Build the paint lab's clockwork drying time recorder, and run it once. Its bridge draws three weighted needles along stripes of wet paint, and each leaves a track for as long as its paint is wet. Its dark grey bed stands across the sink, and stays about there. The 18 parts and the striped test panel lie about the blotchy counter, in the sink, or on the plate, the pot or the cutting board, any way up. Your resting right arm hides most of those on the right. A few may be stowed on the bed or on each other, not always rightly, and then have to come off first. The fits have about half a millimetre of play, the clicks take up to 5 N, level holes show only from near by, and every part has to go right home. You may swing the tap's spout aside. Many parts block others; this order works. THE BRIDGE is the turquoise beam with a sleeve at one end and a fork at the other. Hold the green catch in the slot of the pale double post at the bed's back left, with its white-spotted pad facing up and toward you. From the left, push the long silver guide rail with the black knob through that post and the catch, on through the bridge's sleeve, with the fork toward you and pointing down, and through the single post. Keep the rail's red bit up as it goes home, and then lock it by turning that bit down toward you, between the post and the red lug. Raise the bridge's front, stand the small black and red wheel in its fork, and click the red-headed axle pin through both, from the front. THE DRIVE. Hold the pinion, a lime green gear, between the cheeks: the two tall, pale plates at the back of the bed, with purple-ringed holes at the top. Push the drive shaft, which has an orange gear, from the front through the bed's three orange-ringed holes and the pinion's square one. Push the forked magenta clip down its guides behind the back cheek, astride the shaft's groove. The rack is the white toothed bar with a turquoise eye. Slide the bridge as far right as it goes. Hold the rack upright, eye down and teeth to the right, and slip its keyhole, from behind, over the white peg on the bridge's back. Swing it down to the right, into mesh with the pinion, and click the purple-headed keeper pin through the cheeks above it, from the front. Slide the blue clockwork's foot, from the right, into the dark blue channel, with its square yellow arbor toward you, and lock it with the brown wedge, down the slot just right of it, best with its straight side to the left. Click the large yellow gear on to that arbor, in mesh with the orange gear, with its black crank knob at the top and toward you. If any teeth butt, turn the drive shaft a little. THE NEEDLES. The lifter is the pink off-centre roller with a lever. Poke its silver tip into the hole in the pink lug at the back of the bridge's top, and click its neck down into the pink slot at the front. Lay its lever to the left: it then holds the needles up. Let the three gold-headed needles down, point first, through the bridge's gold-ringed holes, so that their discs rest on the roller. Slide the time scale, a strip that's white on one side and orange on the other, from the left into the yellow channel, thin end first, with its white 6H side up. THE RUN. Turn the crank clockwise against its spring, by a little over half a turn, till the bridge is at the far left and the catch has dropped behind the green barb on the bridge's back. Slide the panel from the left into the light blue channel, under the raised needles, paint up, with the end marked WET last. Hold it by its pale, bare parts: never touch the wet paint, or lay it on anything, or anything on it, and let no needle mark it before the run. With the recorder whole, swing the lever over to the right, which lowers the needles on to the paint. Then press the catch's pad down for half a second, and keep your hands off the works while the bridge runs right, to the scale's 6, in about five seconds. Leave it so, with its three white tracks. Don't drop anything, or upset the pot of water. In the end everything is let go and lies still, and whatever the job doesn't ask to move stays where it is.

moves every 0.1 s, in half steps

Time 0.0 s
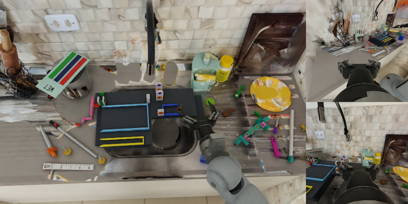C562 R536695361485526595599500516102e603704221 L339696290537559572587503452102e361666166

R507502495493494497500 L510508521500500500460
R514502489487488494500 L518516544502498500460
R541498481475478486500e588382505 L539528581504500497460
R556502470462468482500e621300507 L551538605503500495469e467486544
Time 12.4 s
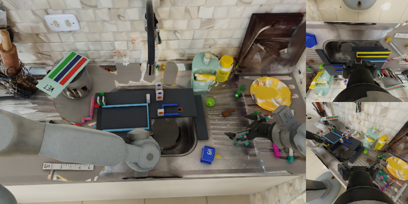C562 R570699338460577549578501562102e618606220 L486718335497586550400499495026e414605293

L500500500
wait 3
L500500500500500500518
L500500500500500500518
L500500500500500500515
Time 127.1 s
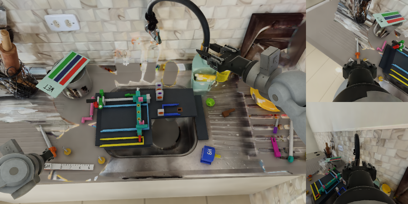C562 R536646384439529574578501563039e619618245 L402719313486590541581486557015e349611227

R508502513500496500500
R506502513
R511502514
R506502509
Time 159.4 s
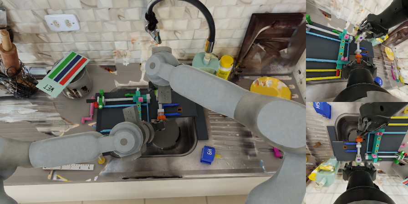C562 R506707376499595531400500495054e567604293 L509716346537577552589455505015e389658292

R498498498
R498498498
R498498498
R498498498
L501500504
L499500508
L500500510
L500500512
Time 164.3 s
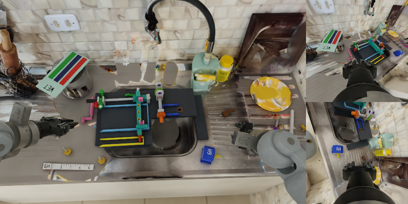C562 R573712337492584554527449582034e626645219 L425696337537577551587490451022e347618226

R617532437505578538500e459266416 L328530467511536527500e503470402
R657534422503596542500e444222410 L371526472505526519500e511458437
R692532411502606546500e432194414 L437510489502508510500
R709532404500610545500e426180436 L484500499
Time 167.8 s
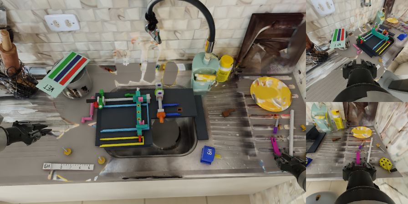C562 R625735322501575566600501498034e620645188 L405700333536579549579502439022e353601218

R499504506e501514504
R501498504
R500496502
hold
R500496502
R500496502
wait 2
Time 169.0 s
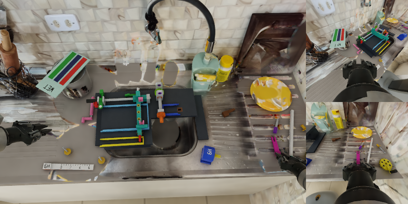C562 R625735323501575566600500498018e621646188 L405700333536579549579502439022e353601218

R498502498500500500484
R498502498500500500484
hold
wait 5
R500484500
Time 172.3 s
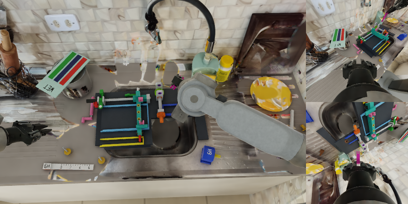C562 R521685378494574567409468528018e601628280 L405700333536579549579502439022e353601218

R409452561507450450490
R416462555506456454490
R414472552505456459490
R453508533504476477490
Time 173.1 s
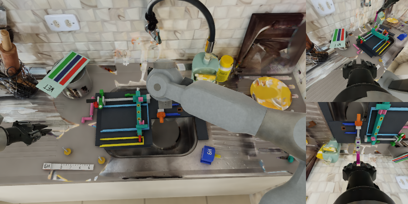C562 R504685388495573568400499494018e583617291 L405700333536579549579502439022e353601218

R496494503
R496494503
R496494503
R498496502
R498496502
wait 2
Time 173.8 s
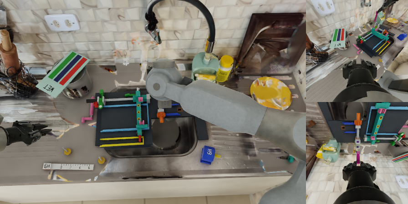C562 R504685389495573568400499494018e583617291 L405700333536579549579502439022e353601218

hold
hold
R504506497
R505512495500502498490
R506522491
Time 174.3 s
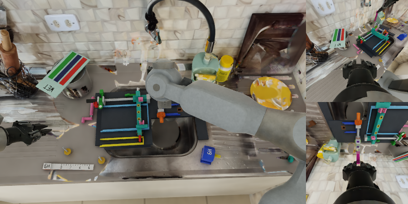C562 R504685389496572569400499495018e583617291 L405700333536579549579502439022e353601218

R504530489
R503524491498502498490
R505520495
R501520496
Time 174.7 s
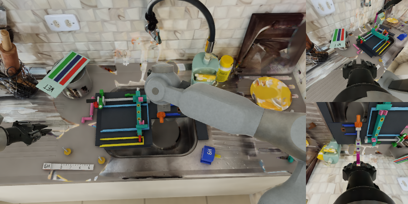C562 R505688388497573569400500496018e583618292 L405700333536579549579502439022e353601218

R501524496
R501518496
R501518496
R501520496
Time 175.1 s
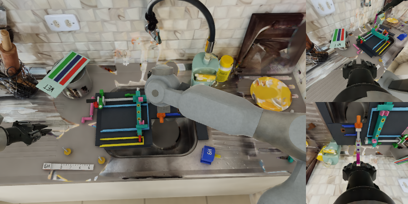C562 R505690388497573569400500496018e583619292 L405700333536579549579502439022e353601218

R501520494
R501514496
R502508498
R502508498
R502508498
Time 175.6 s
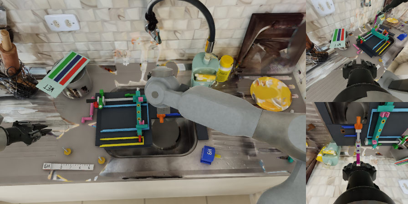C562 R504692387497573569400500496018e583620292 L405700333536579549579502439022e353601218

R502508498
R502506498
hold
hold
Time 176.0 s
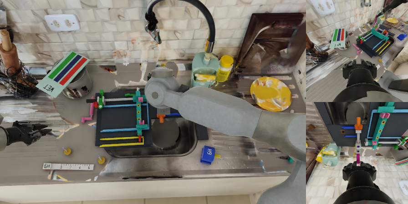C562 R505692387497573568400500496018e583620292 L405700333536579549579502439022e353601218

R502504500
R502506498
R501510496
R499510496
R499510496
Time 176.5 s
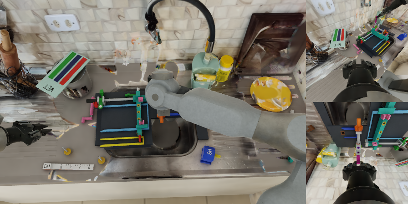C562 R505694386497573568400500496018e583621292 L405700333536579549579502439022e353601218

R499508496
R500510498
R502510500
R502512500
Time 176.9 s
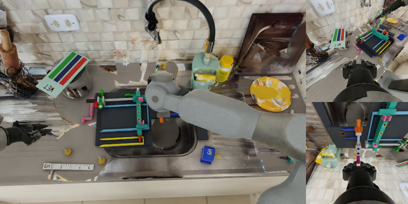C562 R505696386497573568400500496018e583621293 L405700333536579549579502439022e353601218

R500510500
R500510500
R502512500
R502512500
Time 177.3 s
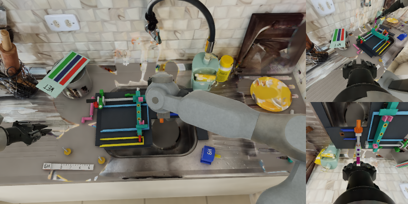C562 R505698386497573568400499496018e583622293 L405700333536579549579502439022e353601218

R502512500
R502514500
R502516500
R502516498
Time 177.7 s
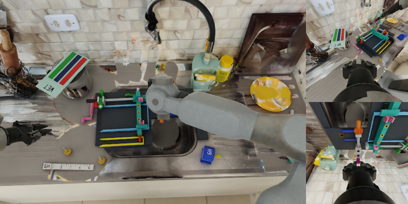C562 R505700386497573568400499496018e583623293 L405700333536579549579502439022e353601218

R502514498
R502514500
R502516500
R502516500
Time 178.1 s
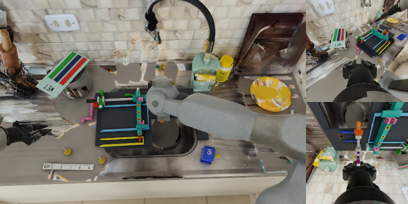C562 R505702386497573568400499496018e583624293 L405700333536579549579502439022e353601218

R500514500
R502512498
R500500500
hold
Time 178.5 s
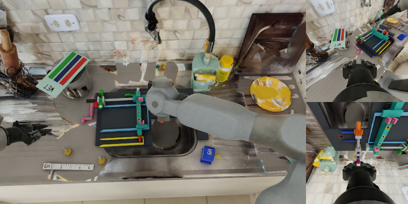C562 R505702386497573569400499496018e583624294 L405700333536579549579502439022e353601218

hold
hold
hold
hold
R500504500
R500506500
R500508500
R500508500
R500510500
R500510500
R500510500
R500510500
R500510500
R500508500
R500508500
R500500500
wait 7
R500500502504500499490
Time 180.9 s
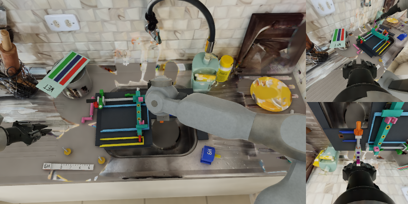C562 R504702386497573569400500496018e582624294 L405700333536579549579502439022e353601218

R499498506508500501490
R499500506508500501490
R501502506
R500500500500500500490
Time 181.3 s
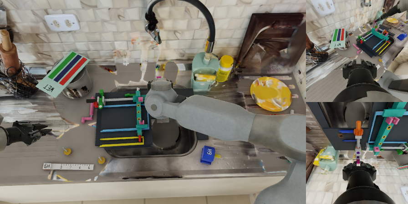C562 R504702386497571571400501496018e582625294 L405700333536579549579502439022e353601218

hold
hold
hold
hold
hold
R500502502
hold
R500502500
R500504500
R500504502
R500504502
R500506500
R500506500
R500506502
R500506502
R500506500
R500500500
hold
R500500498
R500498498
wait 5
R500496500504500501490
R501496504508500501490
R501498506508500501490
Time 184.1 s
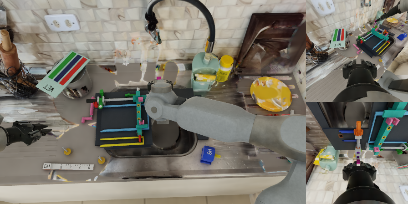C562 R504702386497569572400500496018e583625294 L405700333536579549579502439022e353601218

R501500508509500503490
R501504506507500503490
R501508506
R501512504
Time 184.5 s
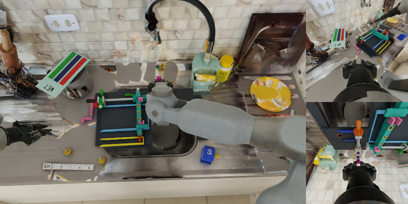C562 R504702387497566575400500496018e583626293 L405700333536579549579502439022e353601218

R500500500
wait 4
R500504500
R500506500
R500508500
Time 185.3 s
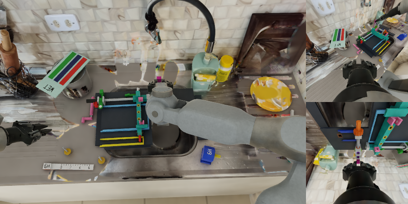C562 R504702387497566575400499496018e584626293 L405700333536579549579502439022e353601218

R500508500
R500510500
R500510500
R500510500
R500510500
R500510500
R500510500
R500508500
R500500500
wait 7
R500500498
R501500494
R501502494
R501506494
R499508494
R499510494
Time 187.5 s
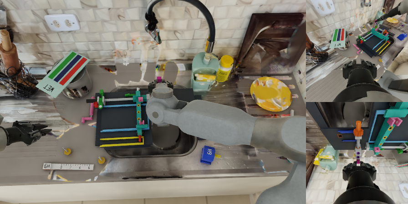C562 R505702386496566575400499496018e584626293 L405700333536579549579502439022e353601218

R499512494
R499512494
R499512494
R499512496
R499512496
R499512494
R499512494
R499512496
R499512496
R499512494
R499508496500500500518
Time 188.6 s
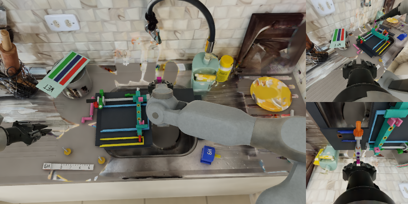C562 R504702386497566575400499496018e584626293 L405700333536579549579502439022e353601218

R500504498500500500518
R500504498500500500515
R498496502502500500505
R498496502
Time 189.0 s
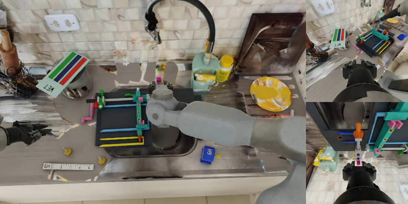C562 R505704386497566575400499496034e584626293 L405700333536579549579502439022e353601218

R498494502
R498496502
R498496502
R498496502
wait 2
R501490492500500500495
R501484484500500500495
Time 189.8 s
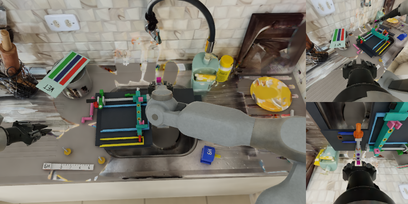C562 R505703385497566575400500496032e585626293 L405700333536579549579502439022e353601218

R509470470
R517462460
R559474477496504503500
R595492498492508503500
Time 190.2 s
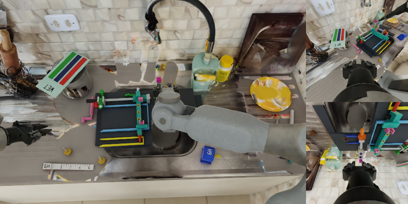C562 R512698379497567574400499498030e591623287 L405700333536579549579502439022e353601218

R631502507492512501500e568484437
R635506505492510501500e565482432
R642504499492510499500
R643506493490510502500
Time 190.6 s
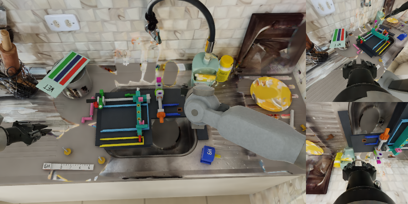C562 R538700379501572569400498503030e605622274 L405700333536579549579502439022e353601218

R640502488490512502500
R641502483492512501500e553502420
R636502476492510501500e548502416
R641502469492510501500
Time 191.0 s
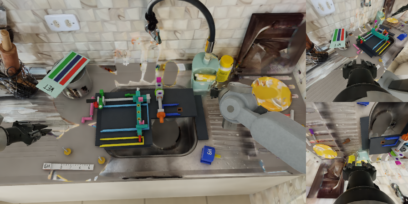C562 R565701375505577564400498510030e615624258 L405700333536579549579502439022e353601218

R636502464492510503500
R635504460492512503500
R630506455492512501500
R627508449492510501500e526530418
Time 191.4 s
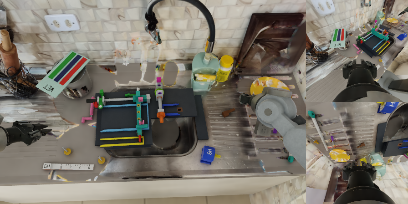C562 R591702366508581559401499516030e623631241 L405700333536579549579502439022e353601218

R624512444492510503500e522536417
R625512439492512503500
R620516434492510503500
R616518431492510503500
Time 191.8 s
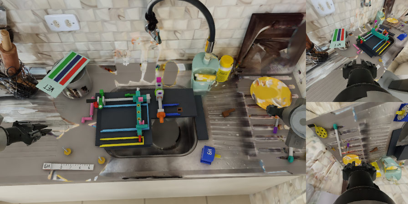C562 R614705354511584554402499522030e626638227 L405700333536579549579502439022e353601218

R612522423492510503500
R633528403490512502500e478370431
R654544373485510505500e463314429
R692548346482512503500e451266429
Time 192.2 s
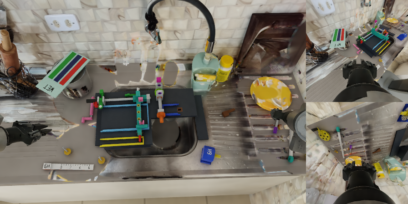C562 R617707352511583554403497524030e627642223 L405700333536579549579502439022e353601218

R702578357480512503500e458282446
R718600366478514500500e464288470
R712578392478514492500e467274500
R681562419480510489500e469274532
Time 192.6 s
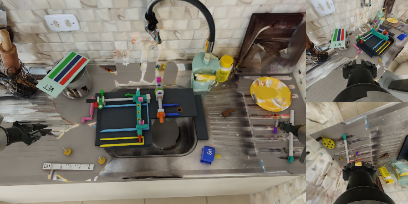C562 R631720343510585552404495528030e626646215 L405700333536579549579502439022e353601218

R630540443482506491500e471278554
R573520467485504497500e471290566
R524506488490502500500e472302572
R502498500492498503500e472308574
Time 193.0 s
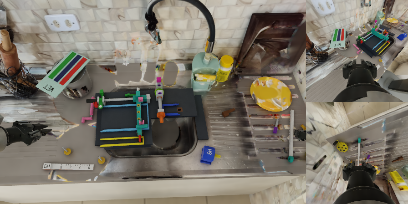C562 R644724337516586548405500531030e626643212 L405700333536579549579502439022e353601218

R500498500492498503500e472308574
R498498500492498503500e472308574
R498498500492498503500e472308574
R495512495508500499500
R494526491517500495500
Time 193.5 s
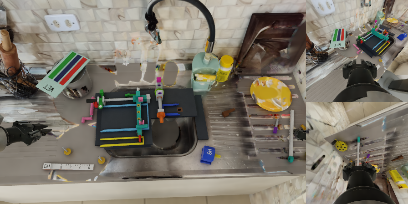C562 R644725338517583552405499531030e626642211 L405700333536579549579502439022e353601218

R492546477521500492500
R490548477521500492500
R488546478517500493500
R491530485510500496500e497514480
